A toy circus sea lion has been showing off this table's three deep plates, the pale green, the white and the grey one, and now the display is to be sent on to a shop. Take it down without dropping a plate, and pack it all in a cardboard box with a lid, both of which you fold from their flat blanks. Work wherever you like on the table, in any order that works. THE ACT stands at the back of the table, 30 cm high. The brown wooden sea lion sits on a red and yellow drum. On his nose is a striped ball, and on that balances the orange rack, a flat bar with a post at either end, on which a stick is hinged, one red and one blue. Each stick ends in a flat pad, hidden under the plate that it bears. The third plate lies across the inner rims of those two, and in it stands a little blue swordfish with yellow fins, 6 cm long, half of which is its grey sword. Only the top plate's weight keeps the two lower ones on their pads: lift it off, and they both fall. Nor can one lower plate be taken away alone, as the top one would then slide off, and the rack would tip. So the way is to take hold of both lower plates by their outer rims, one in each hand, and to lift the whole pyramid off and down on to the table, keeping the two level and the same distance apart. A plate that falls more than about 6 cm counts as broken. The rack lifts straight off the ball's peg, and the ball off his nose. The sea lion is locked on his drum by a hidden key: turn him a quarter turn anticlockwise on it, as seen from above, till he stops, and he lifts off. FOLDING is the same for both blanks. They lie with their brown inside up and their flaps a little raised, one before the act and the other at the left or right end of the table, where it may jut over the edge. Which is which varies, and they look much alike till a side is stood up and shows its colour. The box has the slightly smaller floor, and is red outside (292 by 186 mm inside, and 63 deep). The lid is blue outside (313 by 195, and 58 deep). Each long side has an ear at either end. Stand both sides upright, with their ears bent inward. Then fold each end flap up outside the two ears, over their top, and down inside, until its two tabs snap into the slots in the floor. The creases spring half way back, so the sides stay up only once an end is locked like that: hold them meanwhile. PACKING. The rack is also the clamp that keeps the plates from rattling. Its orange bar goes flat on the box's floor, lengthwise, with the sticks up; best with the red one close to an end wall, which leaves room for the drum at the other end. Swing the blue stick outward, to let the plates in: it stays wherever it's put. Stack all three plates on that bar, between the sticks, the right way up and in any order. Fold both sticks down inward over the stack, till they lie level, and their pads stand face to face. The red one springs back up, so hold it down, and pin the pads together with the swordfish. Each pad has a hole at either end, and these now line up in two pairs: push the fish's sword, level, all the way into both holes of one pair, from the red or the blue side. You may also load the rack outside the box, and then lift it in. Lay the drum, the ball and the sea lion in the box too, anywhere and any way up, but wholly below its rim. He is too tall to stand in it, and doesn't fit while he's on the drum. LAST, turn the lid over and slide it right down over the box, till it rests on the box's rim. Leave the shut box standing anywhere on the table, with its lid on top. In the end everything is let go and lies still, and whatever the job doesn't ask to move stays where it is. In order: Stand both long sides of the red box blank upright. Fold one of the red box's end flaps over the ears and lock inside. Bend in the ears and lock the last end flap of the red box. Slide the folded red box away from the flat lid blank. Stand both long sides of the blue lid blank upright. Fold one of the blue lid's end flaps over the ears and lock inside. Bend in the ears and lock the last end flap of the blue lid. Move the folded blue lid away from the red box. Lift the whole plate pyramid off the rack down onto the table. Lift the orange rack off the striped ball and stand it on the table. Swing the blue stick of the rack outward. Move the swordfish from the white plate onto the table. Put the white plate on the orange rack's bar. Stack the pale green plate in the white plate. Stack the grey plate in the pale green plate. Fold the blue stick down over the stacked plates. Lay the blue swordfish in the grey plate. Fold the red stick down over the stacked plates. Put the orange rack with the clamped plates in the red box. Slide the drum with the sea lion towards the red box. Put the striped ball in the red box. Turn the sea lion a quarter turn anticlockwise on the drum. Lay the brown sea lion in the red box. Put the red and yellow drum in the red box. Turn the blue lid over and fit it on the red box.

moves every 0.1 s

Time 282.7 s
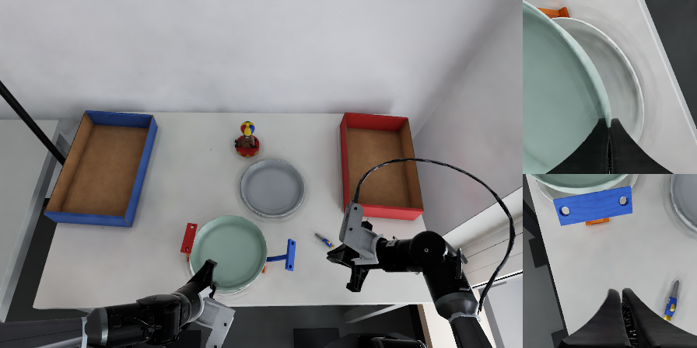C562 R541678297443581515533506594006 L476692285522589540461546420004

L494517501500500503497
L494518501500500504497
L494518501500500504497
L494517500500500505497
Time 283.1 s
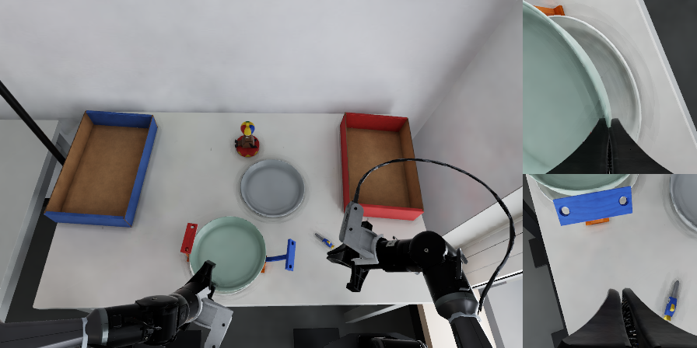C562 R541678297443581515533506594006 L475694285524588541461547421004

L494515500500499505497
L495513500500499505497
L495511501500499505497
L495511500499500505497
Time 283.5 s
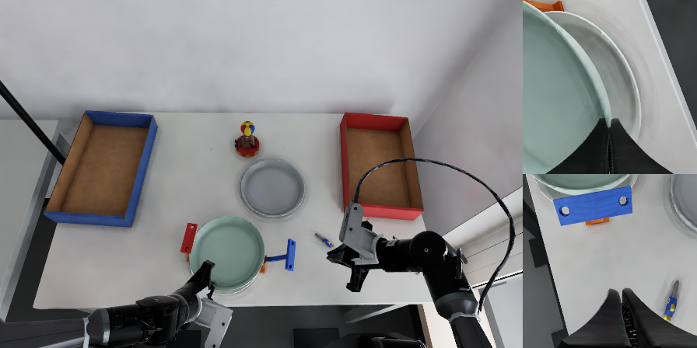C562 R541678297443581515533506594006 L475695285523588542462548420004

L495511500499500505497
L495511500500501505497
L495511499499501505497
L495511499499501506497
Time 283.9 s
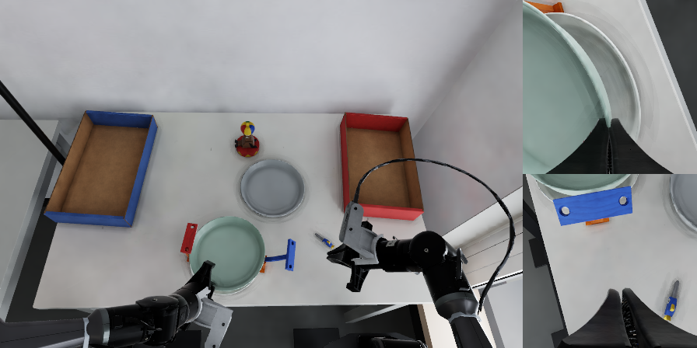C562 R541678297443581515533506594006 L475695285524588541462548420004

L495511499500501506497
L495511499499500505497
L495511500499500505497
L495511500499500505497
L495511499499500505497
L492517500499500507497
L489523501499500510497
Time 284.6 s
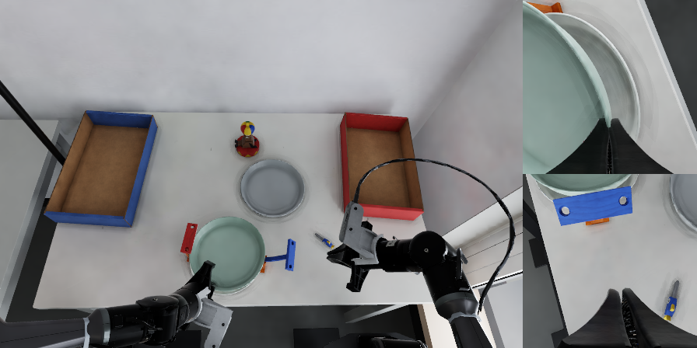C562 R541678297443581515533506594006 L475695285524588541462547421004

L487529500499500511497
L488530500499499510497
L489528499499499508497
L490524500500499507497
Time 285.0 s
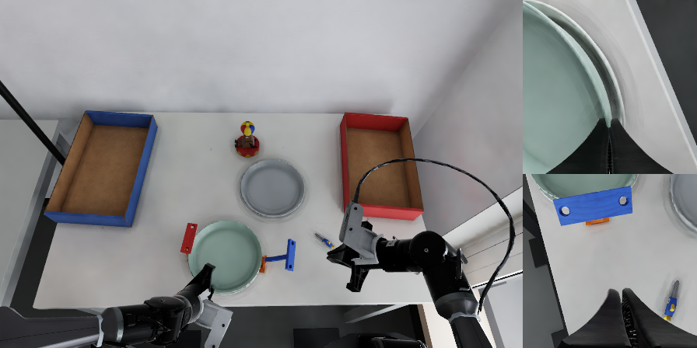C562 R541678297443581515533506594006 L473701285519589541459545420004

L491519500500499506514
L491514500500499506512
L491512500499499506507
L490512500499499506500
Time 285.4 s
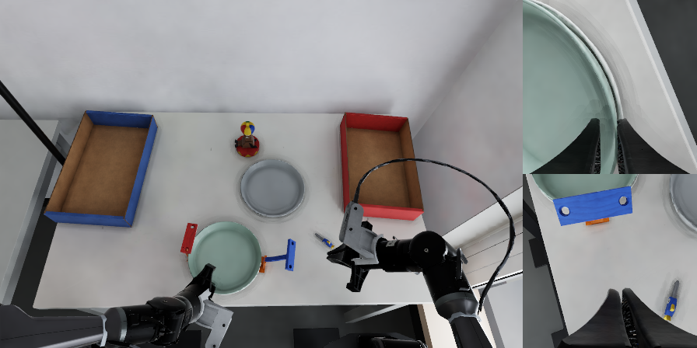C562 R541678297443581515533506594006 L473703286519589541460545421015

L490512499499499506500
L490512499499500507500
L490498495499499506500
L491483492500499505500
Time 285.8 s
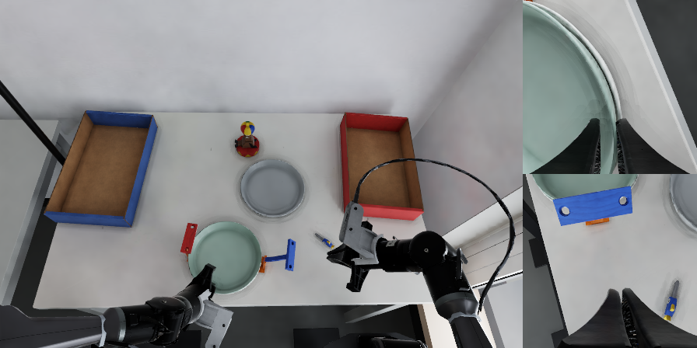C562 R541678297443581515533506594006 L474701285520589541460546420014

L500463499500500504506
L510450508500502504506
L518454522499504505500
L521463534498505506500
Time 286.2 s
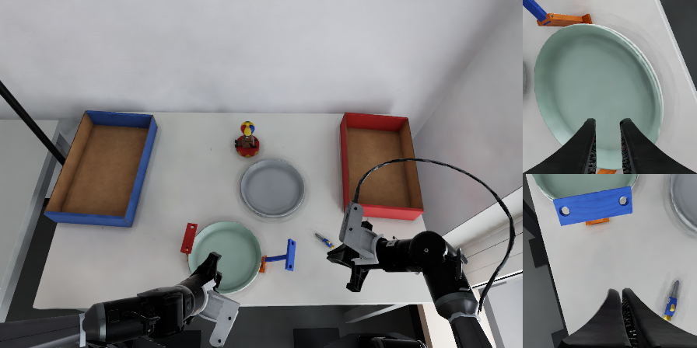C562 R541678297443581515533506594006 L479684289523588541460547421020

L518481540498505506500
L516497540498505505500
L514506539498504504500
L512507529498503502500
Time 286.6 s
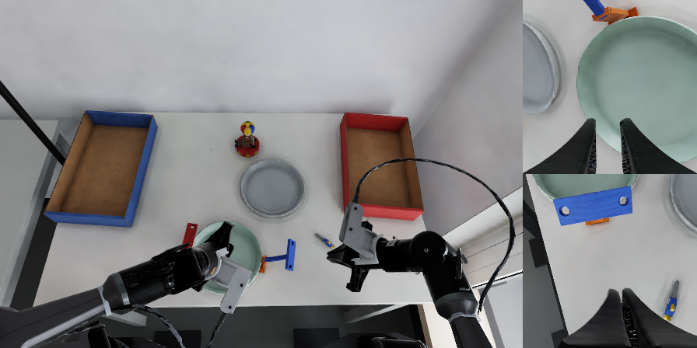C562 R541678297443581515533506594006 L484679302522589539455545423020

L515505530499503501500
L516504534499503500500
L518503540500503500500
L514504530
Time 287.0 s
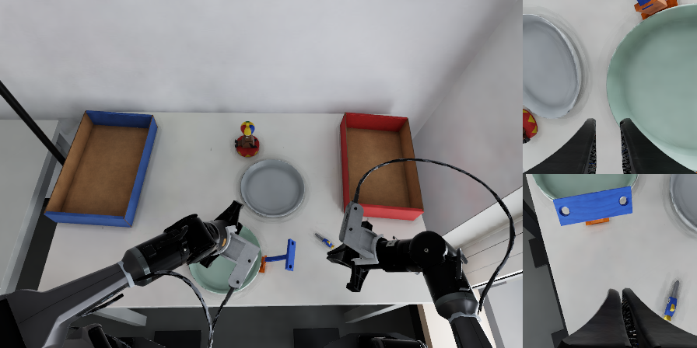C562 R541678297443581515533506594006 L488679313523589539453545425020

L515509530499503499500
L517513533499503499500
L520515538500503499500
L519521533500503498500
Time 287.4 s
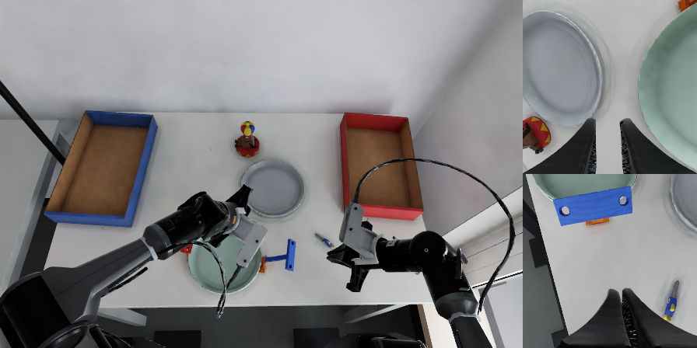C562 R541678297443581515533506594006 L492682324524589538450545426020

L516525525
L514525518500502498500
L512521514
L511516512
